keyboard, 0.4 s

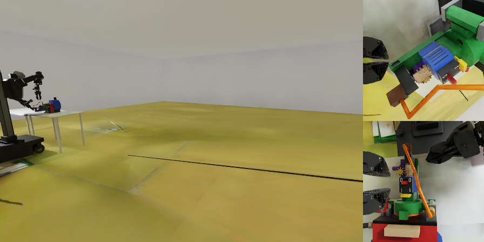R -2705 287 3257, -1 100 1, 46 -1 89, 19. L -2808 479 3217, 83 54 -17, 23 -59 -77, 3. Camera 562, 0 21 98, 100 0 0

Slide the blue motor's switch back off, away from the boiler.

R> r1 w1
